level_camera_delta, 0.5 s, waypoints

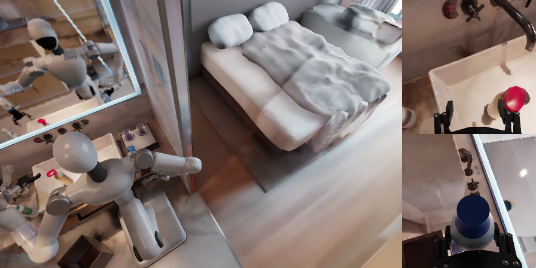R -497 1341 625, -94 -22 27, 23 -97 1, 63. L -1076 1175 453, -13 61 79, 99 1 16, 71. Camera 1730, 0 84 55, 100 0 0

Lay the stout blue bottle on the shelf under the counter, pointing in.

R592603346517492465459
